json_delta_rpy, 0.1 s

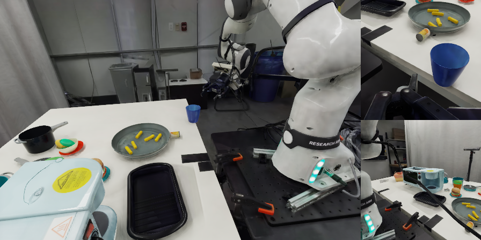R 165 -497 114, 74 51 -44, 58 -82 2, 88. Camera 376 377 461, -6 -88 -47, -100 9 -4

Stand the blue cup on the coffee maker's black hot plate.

{"arm": {"position": {"x": 2.5, "y": 1.6, "z": -2.3}}}
